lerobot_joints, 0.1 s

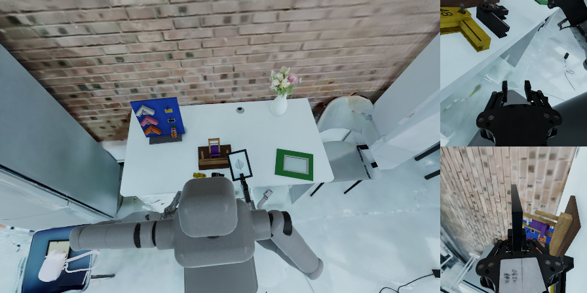R joints -34 34 -34 -104 112 -29 59, 293 -158 113, 91 16 39, 39 3 -92, 13. L joints -15 71 88 -112 -51 -25 -8, 203 72 -18, 40 -85 -34, -79 -51 35, 30. Camera -121 -28 1220, 47 -2 -88, -7 -100 -1
{"right_j1.pos": -34.1, "right_j2.pos": 33.7, "right_j3.pos": -34.3, "right_j4.pos": -104.5, "right_j5.pos": 111.9, "right_j6.pos": -29.2, "right_j7.pos": 58.5, "right_grip.pos": 19, "left_j1.pos": -14.8, "left_j2.pos": 70.9, "left_j3.pos": 87.8, "left_j4.pos": -112.1, "left_j5.pos": -50.8, "left_j6.pos": -25.0, "left_j7.pos": -8.0, "left_grip.pos": 43}

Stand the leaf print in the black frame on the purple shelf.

{"right_j1.pos": -25.0, "right_j2.pos": 30.2, "right_j3.pos": -35.5, "right_j4.pos": -100.5, "right_j5.pos": 106.7, "right_j6.pos": -25.3, "right_j7.pos": 59.5, "right_grip.pos": 0, "left_j1.pos": -18.5, "left_j2.pos": 70.9, "left_j3.pos": 85.9, "left_j4.pos": -116.7, "left_j5.pos": -58.4, "left_j6.pos": -18.6, "left_j7.pos": -13.2, "left_grip.pos": 44}
